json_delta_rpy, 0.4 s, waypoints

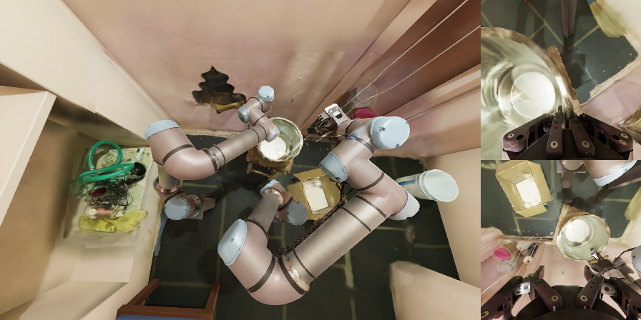R 368 -363 563, 46 1 -89, 1 100 1, 88. L 523 -145 278, -7 -8 -99, 64 76 -11, 8. Camera 71 -22 1146, 25 2 -97, 4 -100 -1

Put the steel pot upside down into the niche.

{"left": {"position": {"x": 14.5, "y": 71.7, "z": 119.3}, "rotation": {"roll": 1.7, "pitch": -10.3, "yaw": 5.3}, "grip": 0.00}}
